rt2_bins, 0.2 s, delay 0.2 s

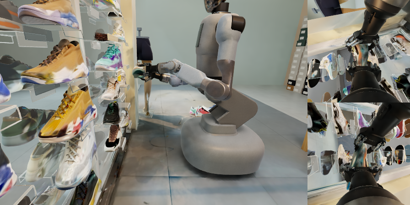R 524 -138 686, 96 4 27, -27 -6 96, 103. L 529 -84 694, 88 -46 -13, 3 32 -95, 54. Camera 391 1147 831, 1 -95 -30, -100 -2 0

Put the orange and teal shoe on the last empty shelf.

0 103 122 120 128 128 128 0 128 128 128 128 128 128 224
